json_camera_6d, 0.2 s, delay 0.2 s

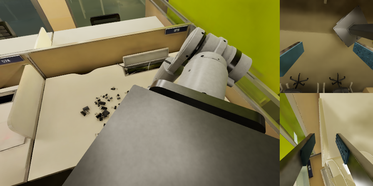R 444 86 921, 63 -36 69, -32 69 65, 39. L -549 477 227, 7 58 81, 93 -33 16, 94. Base. Head -63 52. Camera 861, -2 -61 -80
{"right": {"position": [0.444, 0.086, 0.921], "rotation": [0.710, 0.629, -0.317, -0.324, 0.690, 0.647], "gripper": 0.039}, "left": {"position": [-0.549, 0.477, 0.227], "rotation": [-0.362, -0.741, 0.566, 0.930, -0.332, 0.160], "gripper": 0.094}, "base": [0.000, 0.000, 0.000], "head": [-1.101, 0.906]}

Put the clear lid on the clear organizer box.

{"right": {"position": [0.449, 0.078, 0.931], "rotation": [0.710, 0.632, -0.311, -0.322, 0.684, 0.655], "gripper": 0.000}, "left": {"position": [-0.549, 0.477, 0.227], "rotation": [-0.362, -0.741, 0.566, 0.929, -0.332, 0.160], "gripper": 0.094}, "base": [0.000, 0.000, 0.000], "head": [-1.099, 0.906]}
